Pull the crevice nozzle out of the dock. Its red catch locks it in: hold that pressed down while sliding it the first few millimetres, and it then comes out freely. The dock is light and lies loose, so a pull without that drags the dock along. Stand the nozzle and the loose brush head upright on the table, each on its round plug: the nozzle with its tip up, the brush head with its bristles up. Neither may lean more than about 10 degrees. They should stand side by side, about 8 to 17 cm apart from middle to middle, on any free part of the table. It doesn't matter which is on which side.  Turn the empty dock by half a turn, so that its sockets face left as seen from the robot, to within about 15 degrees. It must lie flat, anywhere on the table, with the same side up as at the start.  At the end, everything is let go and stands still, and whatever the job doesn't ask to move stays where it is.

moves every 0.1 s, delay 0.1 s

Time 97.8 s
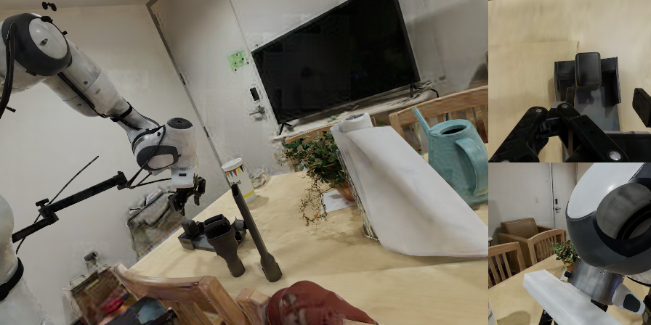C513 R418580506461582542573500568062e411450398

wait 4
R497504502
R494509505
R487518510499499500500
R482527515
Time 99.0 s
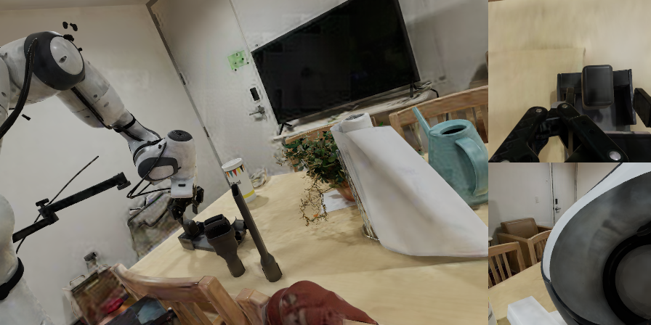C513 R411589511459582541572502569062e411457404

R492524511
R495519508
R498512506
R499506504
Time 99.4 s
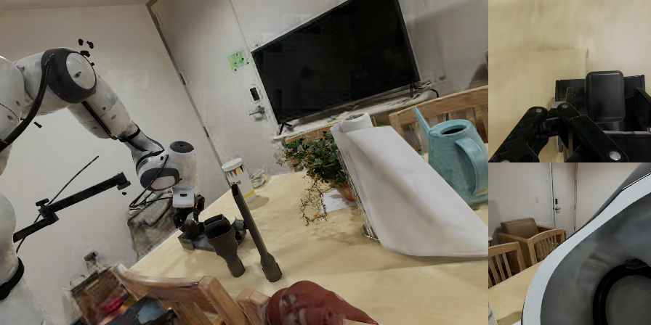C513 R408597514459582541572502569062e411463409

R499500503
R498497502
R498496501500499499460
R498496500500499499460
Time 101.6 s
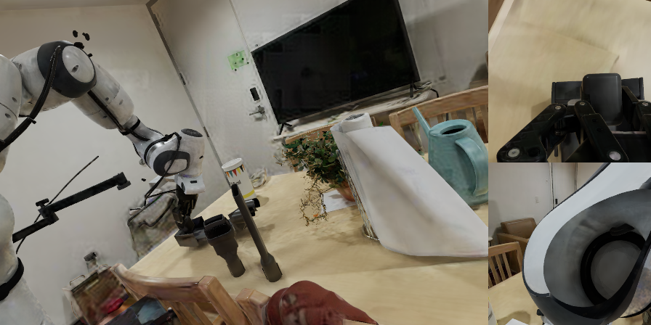C513 R406591507446582520533499594036e414462407

R515493467499459500490
R518495468498459500490
R522496468498459500490
R525496469498459500490
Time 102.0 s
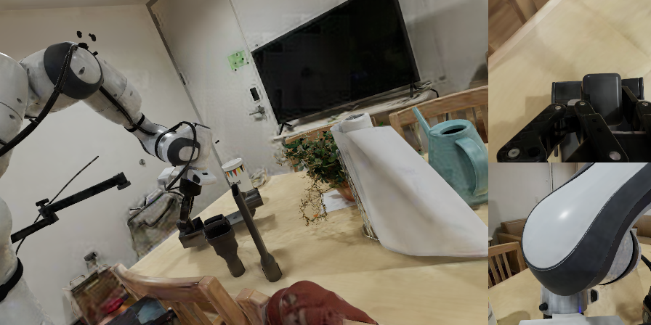C513 R409589498442582497492499600036e417464408

R530496469498459500490
R535495468498459499490
R538495469498459499490
R540494471498459499490
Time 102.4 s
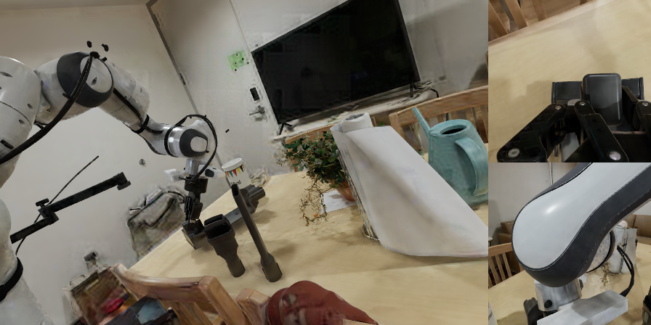C513 R416590489448582474453498588036e419469410

R542493474498459499490
R544493476497459498490
R546493478497459498490
R546492480497460497490
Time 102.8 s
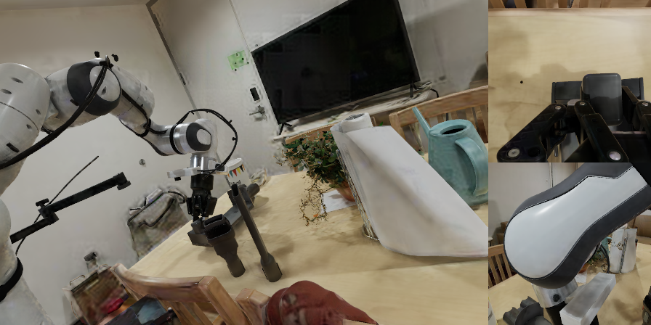C513 R427590482463582457421497561036e420474412

R545492482497460497490
R544490484497459497490
R543489486497459497490
R543488487497458497490
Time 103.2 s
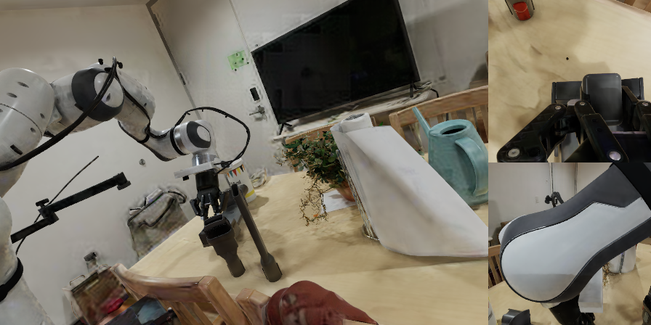C513 R438592478483583447403496525036e419476413

R542487490497460496490
R540488492498461496490
R536488495499463496490
R532487496499465496490
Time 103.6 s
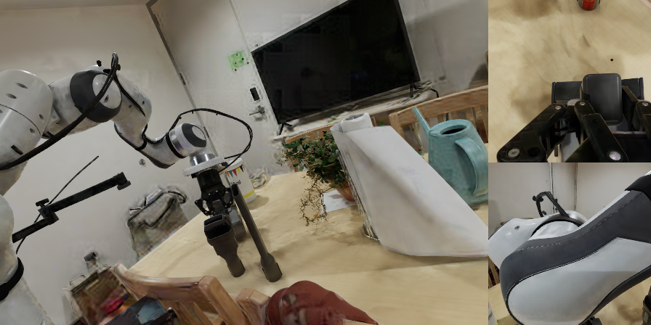C513 R448592477506583444401497485036e417476414

R529484497499467496490
R528482498500468496490
R526481498500470496490
R525482497500472497490
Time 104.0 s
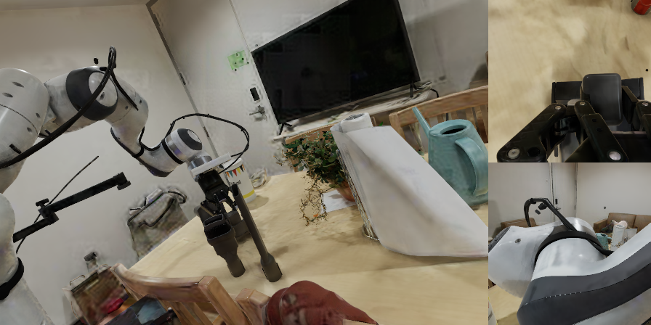C513 R455594479524583449411497454036e416474414

R521486495499477497490
R518490494499481497490
R513496493500488496490
R510500493500492496490
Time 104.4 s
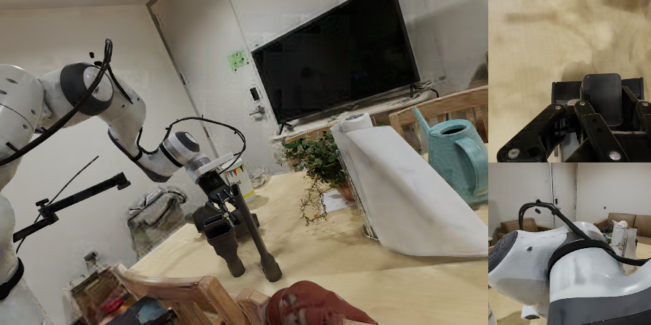C513 R459595481533583456423497436036e415472413

R509501493500495496490
R509501494500496496490
R509501495500497496490
R510502494500498497490
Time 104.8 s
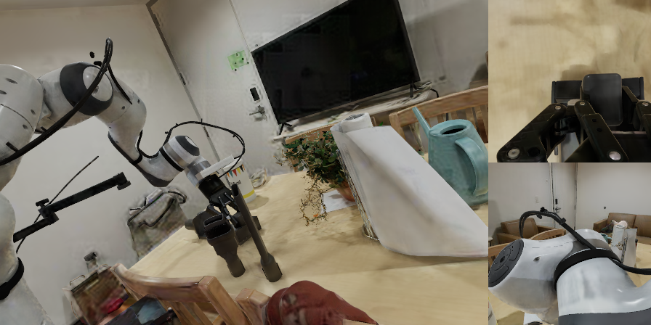C513 R459597480535583457425497433036e415472413

R510502494500498497490
R510502494500498497490
R510502494500498497490
R510502494500498497490
R508502494499498497490
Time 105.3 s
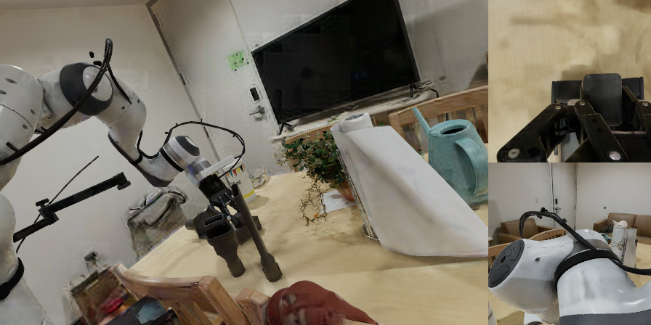C513 R460597480536583458426498433036e415472413

R507501494499498497490
R505501494
R504501494
R504501494
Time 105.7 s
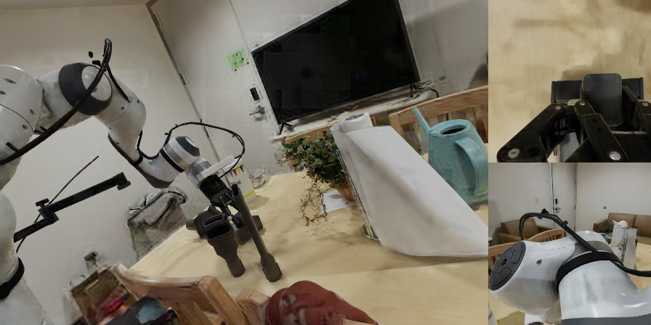C513 R460597480537583458427499432036e415472413

R504501494
R502501496
R500501498
R500500498499500499527
R500500498499500499527
R500500498499500499527
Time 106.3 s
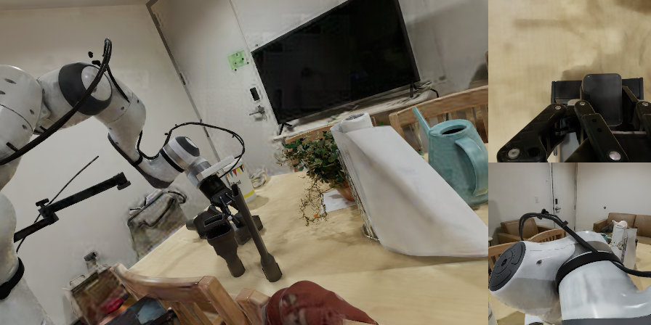C513 R460598480538583458427499432039e414472413

R500499499500500499520
R500492501500500498512
R499486503
R496471506
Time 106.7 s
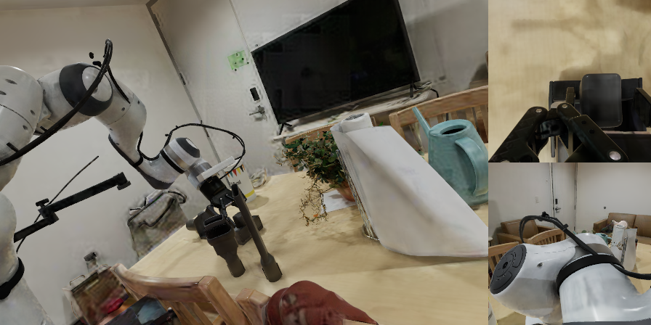C513 R460598480538582458427498432062e414472413

R493456509
R491442510
R489434509
R488442506
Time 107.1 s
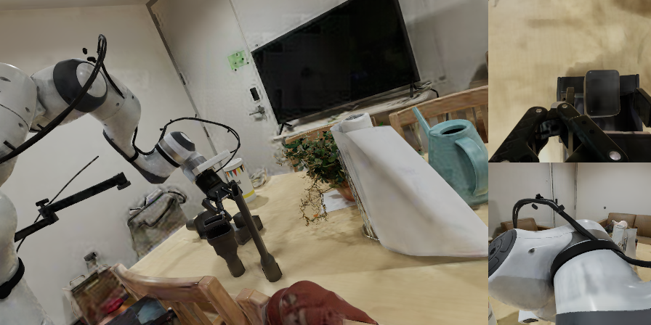C513 R459590483540583460428501431062e413469412

R488454502
R490471498497502502500
R493484496497502502500
R494490496497502502500
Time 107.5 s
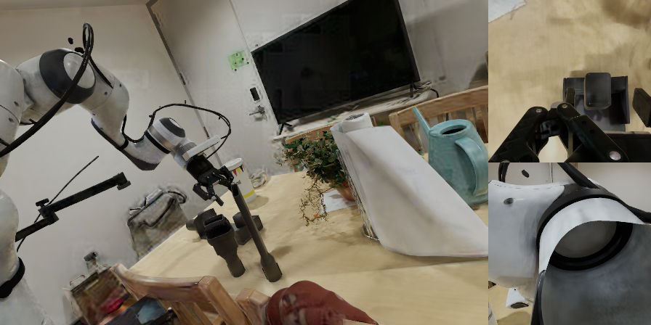C513 R458579486541582460428502431062e410464410

R494492496498502502500
R494492496498502502500
R495492497498502502500
R495492497498502502500
R495492497498502502500
R495492497498502501500
R495492497498502501500
R495492498
